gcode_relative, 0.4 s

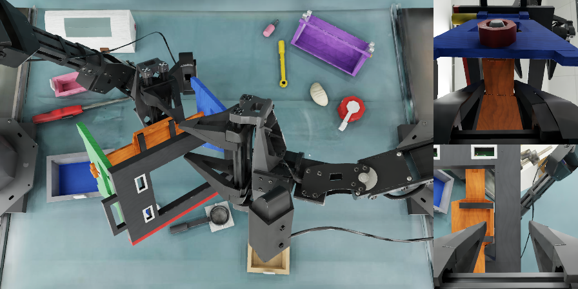R -29 33 314, 26 93 -27, 61 6 79, 43. L 32 61 200, -65 -58 49, 58 3 81, 29. Camera -155 2 783, 26 0 -97, 1 -100 0

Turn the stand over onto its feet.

T1 G91 G1 X-0.1 Y-0.6 Z0.5 A0.0 B-0.1 C0.1 S0.0
T2 G91 G1 X0.0 Y0.0 Z0.0 A0.0 B0.0 C0.0 S0.0
